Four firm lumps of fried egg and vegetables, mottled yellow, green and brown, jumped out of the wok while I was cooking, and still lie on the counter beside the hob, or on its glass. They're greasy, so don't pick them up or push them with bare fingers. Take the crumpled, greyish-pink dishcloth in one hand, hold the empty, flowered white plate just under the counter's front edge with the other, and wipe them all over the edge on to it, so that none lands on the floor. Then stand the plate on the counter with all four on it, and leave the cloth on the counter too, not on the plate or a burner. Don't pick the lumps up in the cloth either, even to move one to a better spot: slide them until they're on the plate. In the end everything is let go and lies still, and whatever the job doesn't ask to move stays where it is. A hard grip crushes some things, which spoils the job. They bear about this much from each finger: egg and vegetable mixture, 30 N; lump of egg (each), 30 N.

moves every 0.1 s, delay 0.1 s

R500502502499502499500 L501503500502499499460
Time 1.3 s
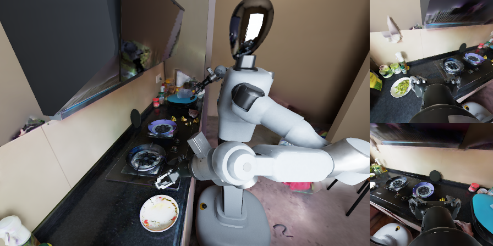C529 R512612580420558484480500598102e652575552 L476609352429556543552501585102e617580334

R501505504499504498500 L502505500503497499460
R501509506498507497500e504482499 L504510500505494498460e510484505
R501512506497510497500e505476499 L505513501507493497460e512477505
R504513505497508496500 L507514501506495496469
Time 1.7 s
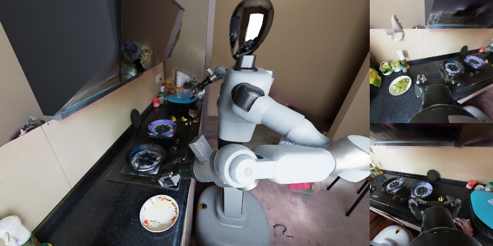C529 R512614583420559489488503599102e652573552 L477611352427554542547495588055e620578336

R503512504497507496500 L506513501506495497481
R503513508497510495500e501483502 L506513501507494497493e508483504
R502512506497510496500e500477503 L506513502507493497500e508476503
R503514506497509495500 L507516501507493496500
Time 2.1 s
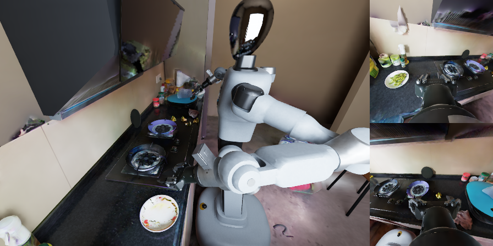C529 R513618586422563496500507600102e653568552 L478615352426553542540485590031e623573337

R502513507497509495500 L506515502508494496500
R501513506497509496500e497486506 L505514501507494497500e504488503
R500512505497509497500e496481506 L505513500507493497500e505485503
R503514506497509495500 L508516500507493496500
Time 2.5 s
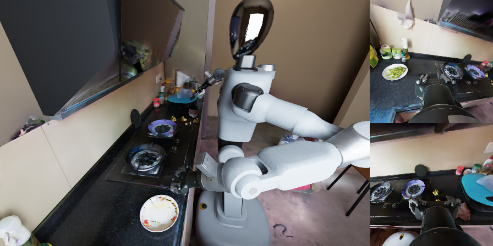C529 R513623589426567504515511598102e652563553 L480621352425552540531474592030e625569339

R502512506497509495500 L507514502507494497500
R501513505497509496500e495491508 L506513502507493497500
R501513505497509496500e494488509 L505513501508493496500e503493503
R503514506497509495500 L505513502508494497500e502490501
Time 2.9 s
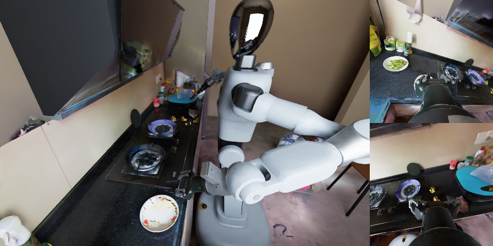C529 R514628593431572512531514594102e650560556 L483627352423552538519462591030e628568342

R502512507497509496500 L506515501507494497500
R501513506497509496500 L507515500507493496500
R501512506497509496500e492496511 L506514500507493496500
R501512505497509496500e491495512 L505513501507493497500
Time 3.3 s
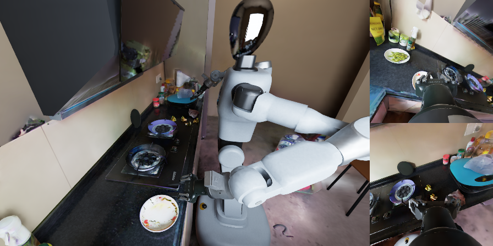C529 R515633596437576518544516589102e648559559 L485632353422552536510453588030e629566343

R502513507497509496500 L505514502508493497500e502495502
R501512507497509496500 L506513502508494497500e501493500
R502513508497510496500 L507515501507494496500
R501513508497509496500 L506515499507493497500
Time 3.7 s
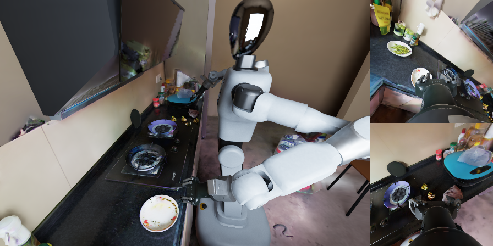C529 R516637599444580522556517581102e645558564 L487637354421551535500443582030e630565344

R501513507497509496500 L506514499507493497500
R501512508497510496500 L505513499507493497500
R502513508497510496500e489511511 L505514500508493497500e501497501
R502513508497509496500e489513510 L506514500508493497500e500496500
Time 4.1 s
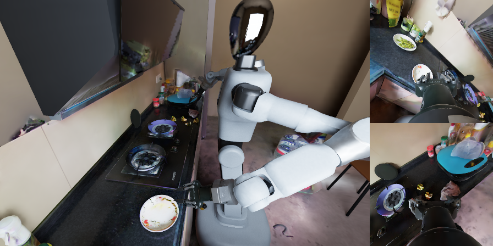C529 R517643602453584526570517570102e639559569 L489643353420551532488434574030e631567346

R500512508497509497500 L507515499507493496500
R500511509497510496500 L506515500507493496500
R501512508497510496500 L506514500507493497500
R501512508497509496500 L506514500507493497500
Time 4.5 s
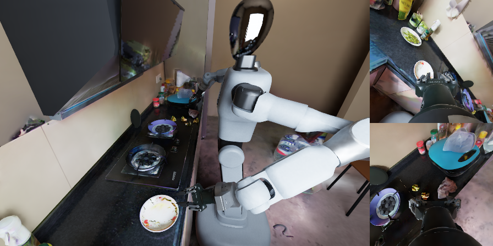C529 R517647605461588528579516560102e635561573 L491648354420552530479428566030e632567347

R502513509497510496500e486509510 L506514499507493496500e501500501
R501512509497510496500e486511510 L505513500507493497500e500499499
R500512508497509497500 L506515500507493497500
R501512509497510496500 L507516500508493496500
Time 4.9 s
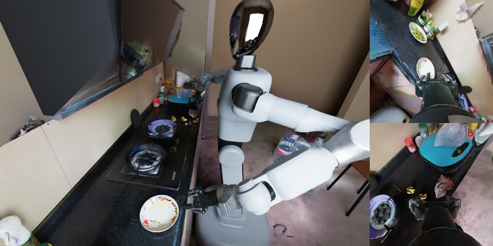C529 R518652608470591529587514547102e629564578 L493652354419552527470423556030e632568348

R502512509497510496500 L506514499507493497500
R501511509497509496500 L506513500507494497500
R502511508497509496500 L506513500507494497500
R501510508498508496500 L505513499506494497500
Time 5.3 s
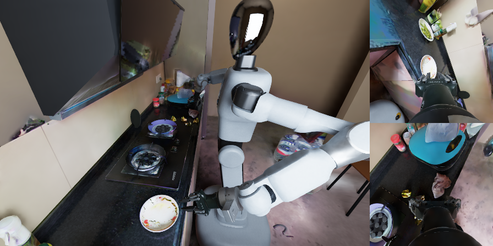C529 R519657612480594528594510532102e622564582 L496658354419553525460419543030e633570349

R501508506499506497500 L504510500504495498500e499499498
R501507506498506498500e491504504 L503508500504496498500e498497497
R502508505498506498500e491504504 L504509501505497498500
R501507506498506498500 L504509500504496498500
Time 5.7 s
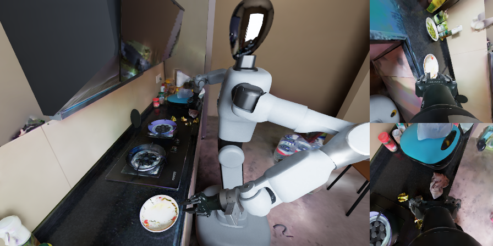C529 R519660614486595527597508523102e617564585 L497662354419553523455417534030e633570349

R501507505498505498500 L504508500504496498500
R501506505499505498500 L503507500503497498500
R502505504499504498500 L502506500503498499500
R501504503499503498500 L502506499503497499500
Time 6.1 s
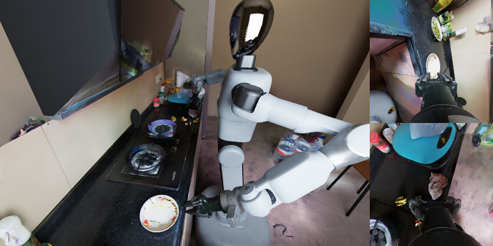C529 R519662616490596526599506516102e614564587 L499665354419554522452417528030e633571350

R501504504499504498500 L503505499503497499500
R501505503499504498500 L503505500502497498500e499498498
R501505503499503498500 L502506500502498498500e498498497
R501505503499503499500 L502505501502498499500
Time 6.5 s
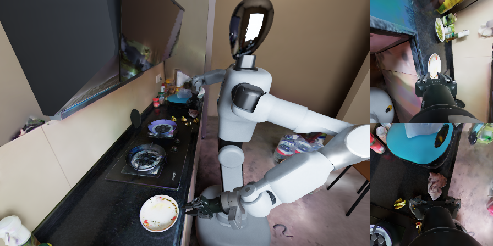C529 R520664617494597525599504511102e611563588 L499667354419555521449417523030e633572350

R501504504499504499500 L502505500503498499500
R502505503499504498500 L503506500503497499500
R501504503499503498500 L503506500502498499500
R502504503499503498500 L502505500502498499500
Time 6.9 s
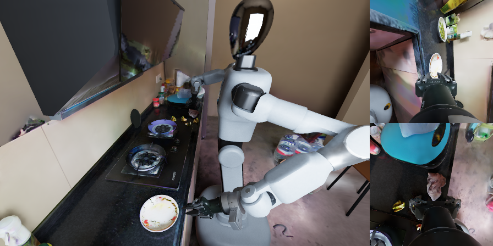C529 R520665618496597524600502506102e608563589 L500669355419555521448417518030e633572350

R502505504499503498500 L502505499502498498500
R502505503499503498500 L502505500503497498500
R502504502e498504501 L502504500
R502502501 L501502499
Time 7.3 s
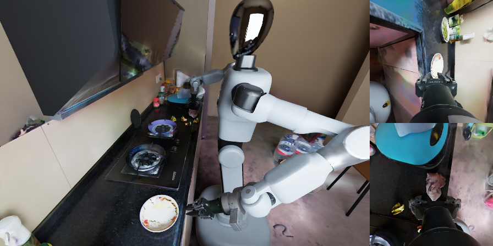C529 R520667619499597522600500502102e606563590 L501670355420556520446417514030e634573350

hold
hold
R502501501
hold
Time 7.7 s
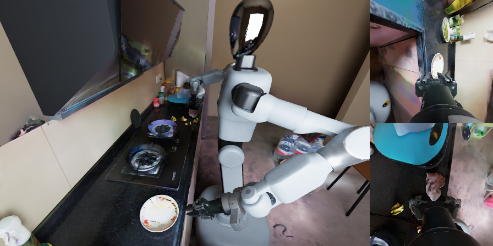C529 R520667619500597522600500502102e606564590 L501670355420556520446417513030e634573351

hold
hold
hold
R500502500501500500500 L499501500500500500493
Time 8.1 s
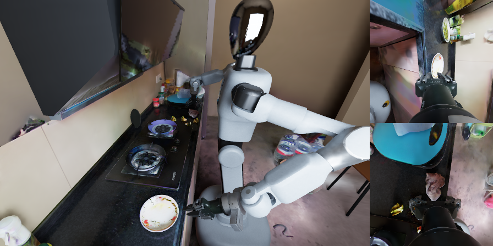C529 R520667619500597522600500502102e606564590 L501671355420556520446417513030e634573351

R500503501 L498503500500500500493
R500507501502500500500 L496506500500500500495
R500510502 L495508500
R500513502502500500500 L494509500
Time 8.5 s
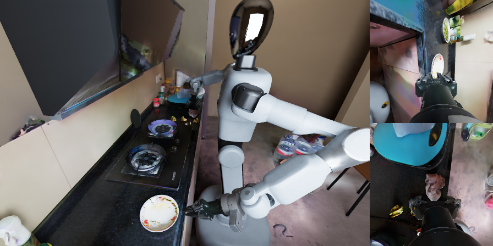C529 R520669620500597524600500501102e605564590 L500672354419556520446417513024e633575350

R500514504503501500500 L494511499
R501514503503501500500 L493510500
R501513502503500500500 L493509500
R500509502 L496506501
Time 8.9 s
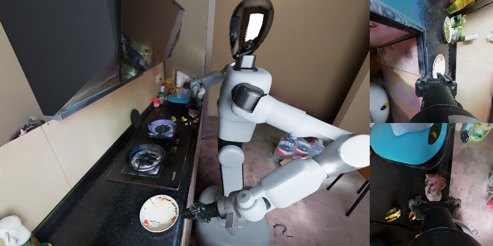C529 R520674622499596528600501500102e603563591 L497675354419556520446417513024e631579349

R500508501 L496506501
R500508502501500500500 L495506502
R501509501502501499500 L494505502
R500509500 L495504502
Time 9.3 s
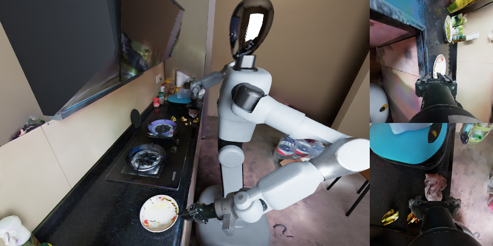C529 R520677623499595530600501500102e601562591 L495677354419556520446417513024e629582348

R499508500 L496504502
R500507500 L496504502
R500506500 L497504502
R500505500 L496503502
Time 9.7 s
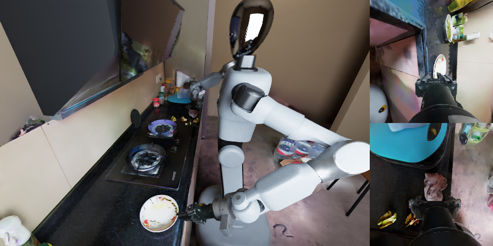C529 R520679623500595531600500500102e599562592 L493678354419556520446417513024e628583347

R500505500 L497503502
R500506499 L496503502
R500506499 L497504502
R500505499 L497503502
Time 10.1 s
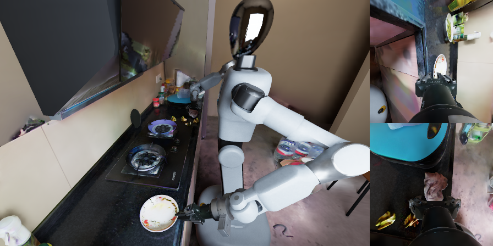C529 R520682623500595531600500500102e597562592 L492679355419556520446417513024e627585347

R500505499 L497503501
R499505499 L497503501
R500506500 L497503502
R500506500 L497503502
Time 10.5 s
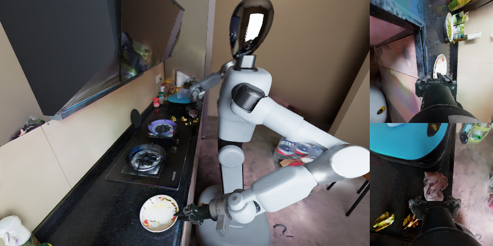C529 R520683623500595531600500500102e596561592 L490680355419556520446417513024e626586346

R500504499 L498502501
R500503499 L498502501
R499504499 L498503502
R500503500 L498502502
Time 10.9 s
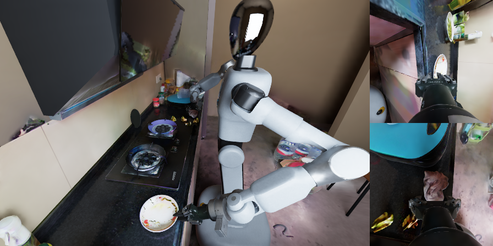C529 R520685623500595531600500500102e595561593 L489681355419556520446417513024e626587346

hold
hold
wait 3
R499501499500500500460 L500500500500500500476
R500500499500500500460 L500500500500500500476
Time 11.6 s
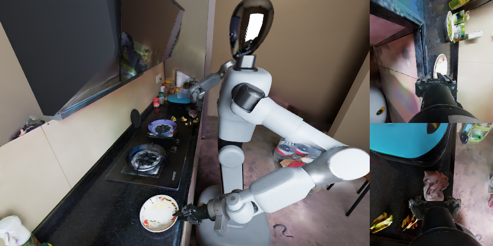C529 R520685623500595531600500500102e595561593 L489681356420556520446417513024e625588346

R500500500500500500467 L500500500500500500485
R499500500500500501480
R499500500500500501480
R500500500500500500480
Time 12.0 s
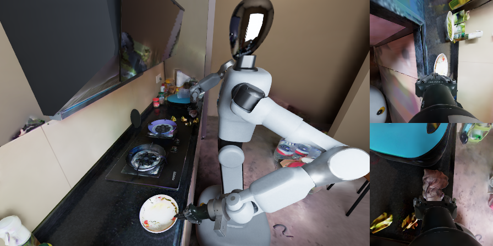C529 R520685623500595531600500500081e594561593 L489682356420556520446417513004e625588346

hold
R500500500500500500492
hold
hold
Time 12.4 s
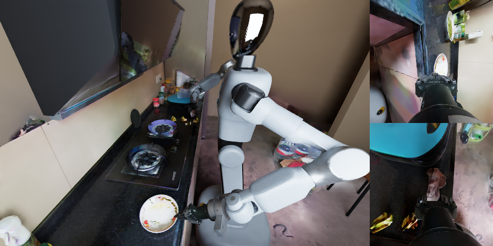C529 R520685623500595531600500500061e595561593 L489682356420556520446417513004e625588346

hold
hold
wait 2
R500498499500500500460 L500498500
R500497499500500500460 L500496500
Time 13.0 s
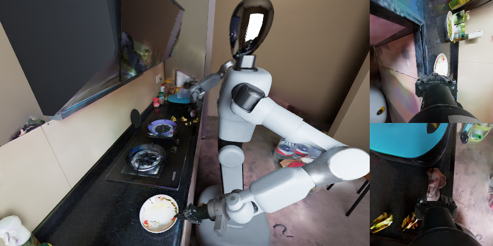C529 R520685623500595531600500500060e595561593 L489682356420556520446417513004e625588346

R499497499500499501460 L500492500
R499498498500500500467 L499487500
R500497499500500500475 L498484501
R499496500500500500475 L497483502
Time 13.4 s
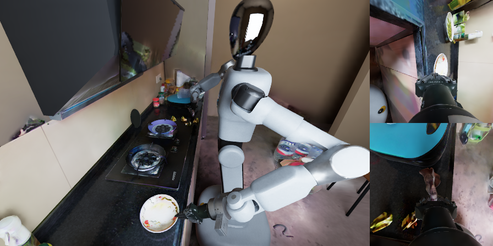C529 R521685623500595531600500500026e596561593 L490679355420557520445418513004e626586345

R498492500500500501475 L498484502
R498488500 L498484501
R498485500 L498484501
R498485501 L498484502
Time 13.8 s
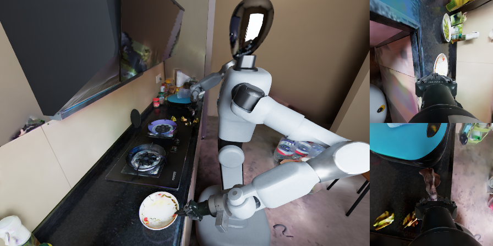C529 R521682623500595531600500500026e598562592 L490675355420557520445418513004e627583346

R498485500499501502490 L498483502
R498485499498501503490 L498484502
R497485498497502505490 L498484502
R497485497497503506490 L498484502
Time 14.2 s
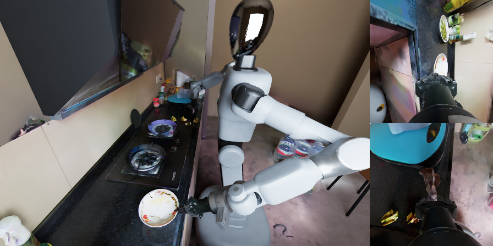C529 R521676622498596529600502499026e603563591 L490670355420557520445418513004e628580346

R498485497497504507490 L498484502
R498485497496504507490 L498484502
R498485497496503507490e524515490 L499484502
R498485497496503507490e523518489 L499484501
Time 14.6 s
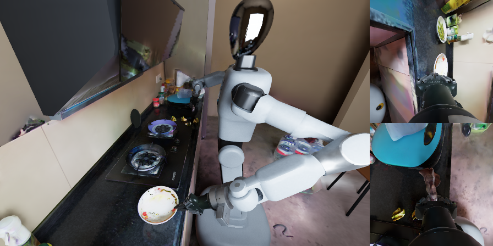C529 R520671621491596525599511494026e611565588 L490665355420557520445418513004e630577346

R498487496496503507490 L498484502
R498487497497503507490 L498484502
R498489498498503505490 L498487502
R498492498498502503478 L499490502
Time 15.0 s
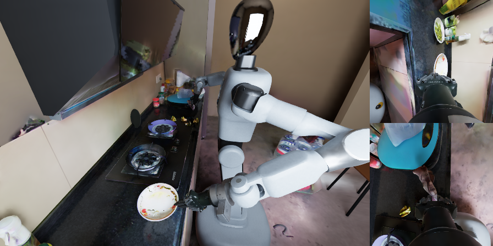C529 R520666620484596521598518490023e618570584 L490660355420557520445418513004e631574347

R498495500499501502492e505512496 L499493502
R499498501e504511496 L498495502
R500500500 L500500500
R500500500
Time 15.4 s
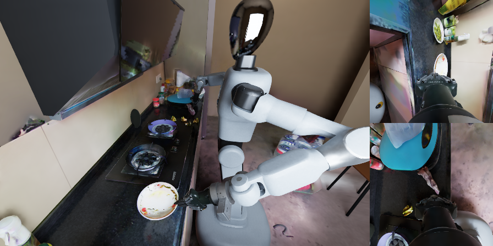C529 R519664620482596520597521487000e620573583 L490659355420557520445418513004e631573347

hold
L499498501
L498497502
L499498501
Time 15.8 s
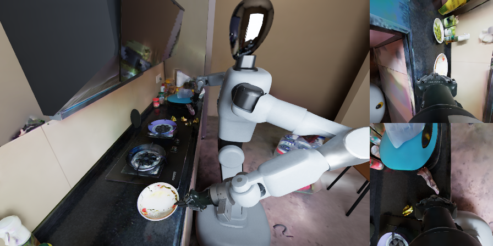C529 R519664620482596520597521488000e620574583 L490659355420556520445417513004e631573347

hold
hold
hold
hold
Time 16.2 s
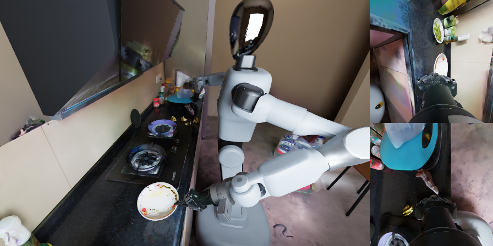C529 R519664620482596520597521487000e620574583 L490659355420556520445417513004e631573347

hold
hold
hold
hold
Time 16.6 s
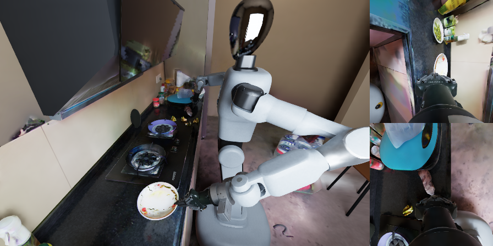C529 R519664620482596520597521487000e620574583 L490659355420556520445417513004e631573347

hold
R499501501500499499540
R498502503500497498540
R495503506500495497540
R493505508500493496540e485499508
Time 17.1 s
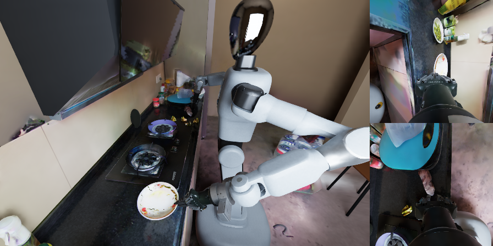C529 R519665620483597519598519490034e618573584 L490659355420556520445417513004e631573347

R492506510500492496540e481498509
R491506511499492496528
R491506512499492495513
R491506513500492495500
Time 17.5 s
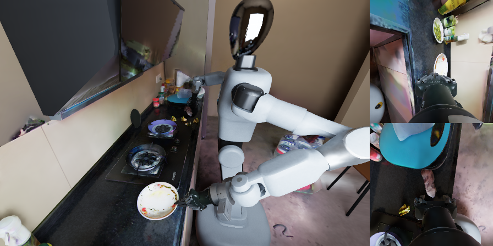C529 R516668624487598516599513502079e611571587 L490659355420556520445417513004e631573347

R492506512500492495500
R493507511500492494500
R493507512500491494500
R493507512500491495500
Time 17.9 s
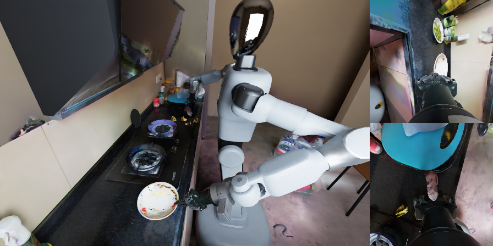C529 R513670628492599514599506514080e601565591 L490659355420556520445417513004e631573347

R495508511500493496500
R496510509500495496500
R498512507500497497500
R499513505
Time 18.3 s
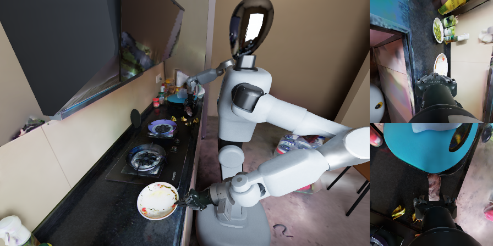C529 R510673631495599514597501523080e591560593 L490659355420556520445417513004e631573347

R501514503
R501514502
R500513502
R500512502
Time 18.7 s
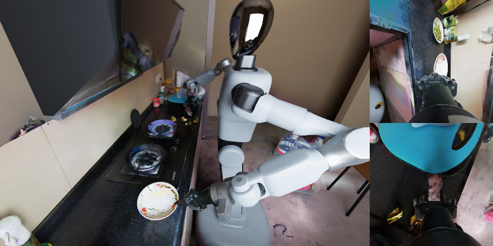C529 R510678632496599513597501524080e587558594 L490659355420556520445417513004e631573347

R500509502
R501508501
R500507501
R500506500
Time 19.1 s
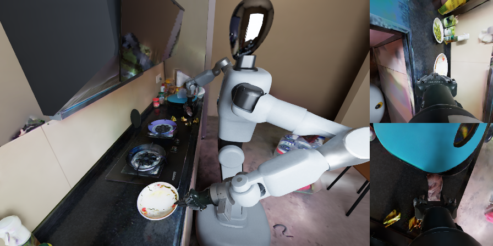C529 R510682633496599513597500524080e583557594 L490659355420556520445417513004e631573347

R499505501
R499504500
R500504501
R500505500
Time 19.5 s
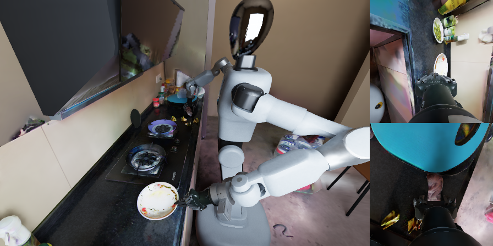C529 R510684633496599514597500524080e582557594 L490659355420556520445417513004e631573347

R500504500
hold
hold
hold
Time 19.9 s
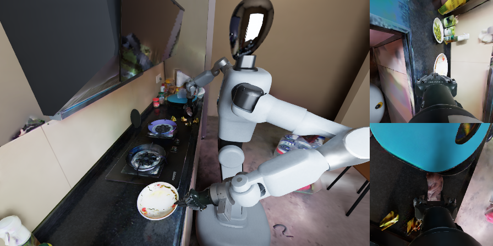C529 R510685633497599514597500524080e581557594 L490659355420556520445417513004e631573347

R499500500500500500460
R499500500500500500460
R499500500500500500460
R500500500500500500460
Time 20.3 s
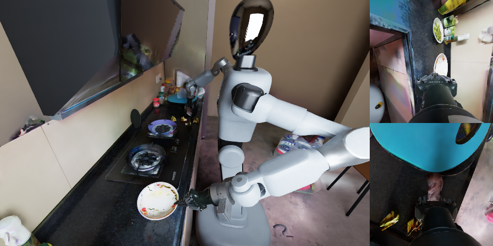C529 R510685633497599514597500524049e580557594 L490659355420556520445417513004e631573347

R500500500500500500460
R500500500500500500460
R500500500500500500460
hold
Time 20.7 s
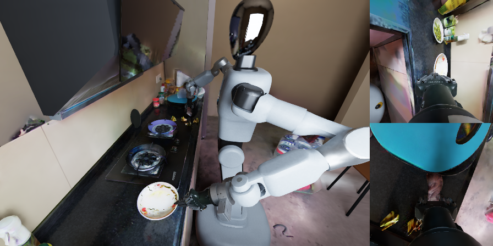C529 R510685633497599514597500524046e581557594 L490659355420556520445417513004e631573347

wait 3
R501499499
R501499497
R502497492
R502495488
R500492488
R498490489499501503490
